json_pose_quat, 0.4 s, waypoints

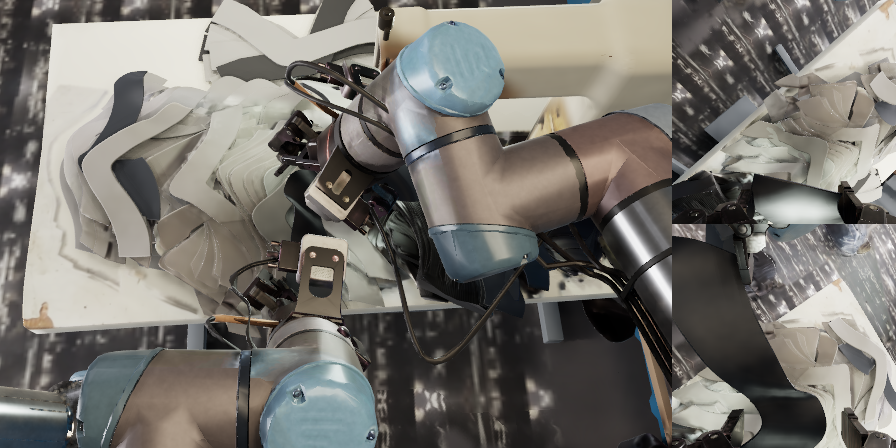R 395 47 318, 11 40 -91, 55 74 39, 77. L 258 57 310, 49 6 -87, 55 75 37, 68. Camera 77 29 1011, 37 -2 -93, -4 -100 0
{"right": {"position": [0.395, 0.047, 0.318], "rotation": [0.009, -0.292, -0.933, -0.211], "gripper": 0.077}, "left": {"position": [0.258, 0.057, 0.310], "rotation": [0.230, 0.334, 0.907, 0.117], "gripper": 0.068}}

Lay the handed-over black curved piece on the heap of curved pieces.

{"right": {"position": [0.353, -0.058, 0.415], "rotation": [0.032, -0.191, -0.959, -0.209], "gripper": 0.079}, "left": {"position": [0.311, 0.166, 0.390], "rotation": [0.198, 0.257, 0.941, -0.100], "gripper": 0.052}}
